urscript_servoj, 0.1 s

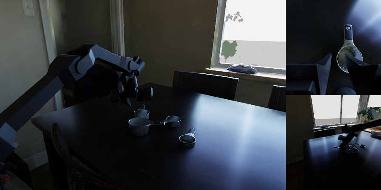R joints 12 153 131 -40 -9 -25, 598 156 70, 43 25 -87, 62 -78 8, 28. Camera -13 -424 405, 72 62 -32, 65 -76 0
servoj([0.2136, 2.6660, 2.2880, -0.6980, -0.1551, -0.4394])
rq_move(171)

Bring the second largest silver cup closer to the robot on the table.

servoj([0.2125, 2.6887, 2.2814, -0.6756, -0.1526, -0.4466])
rq_move(185)
